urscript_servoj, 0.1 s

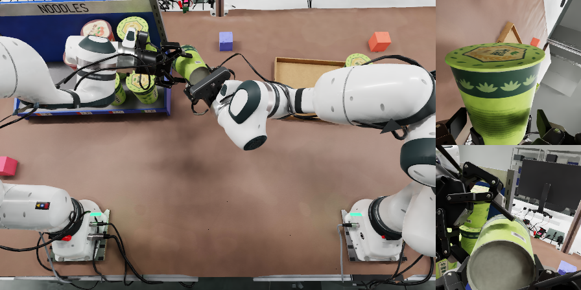R joints 57 19 2 -113 -128 143 132, 448 94 269, 83 49 -27, 54 -82 17, 78. L joints -3 1 -25 -135 -95 130 16, 459 118 277, 10 -91 -40, 44 -32 84, 90. Camera -91 13 1034, 35 1 -94, 0 -100 -1
servoj([0.9982, 0.3298, 0.0388, -1.9776, -2.2404, 2.5004, 2.3064]) # right
rq_move(33) # right
servoj([-0.0556, 0.0098, -0.4336, -2.3596, -1.6657, 2.2659, 0.2805]) # left
rq_move(1) # left

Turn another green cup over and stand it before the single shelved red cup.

servoj([0.9983, 0.3313, 0.0393, -1.9769, -2.2396, 2.4973, 2.3077]) # right
rq_move(148) # right
servoj([-0.0652, 0.0551, -0.4424, -2.3300, -1.6713, 2.2630, 0.2857]) # left
rq_move(0) # left
